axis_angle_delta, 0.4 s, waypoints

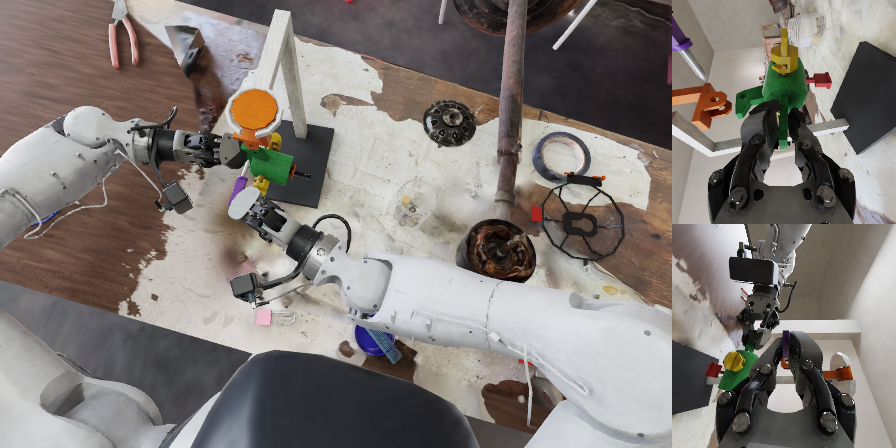R 357 206 263, 31 95 1, 0 -1 100, 6. L 463 256 191, 19 -97 -18, 0 19 -98, 9. Camera 203 4 833, 27 7 -96, 26 -97 0

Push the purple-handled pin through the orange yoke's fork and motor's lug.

right position: 0.6 0.3 0.1; rotation: 0.22 -0.80 -0.56 0.5; gripper: 0.0
left position: 0.3 -0.1 1.0; rotation: -0.18 0.01 -0.98 2.5; gripper: 0.0
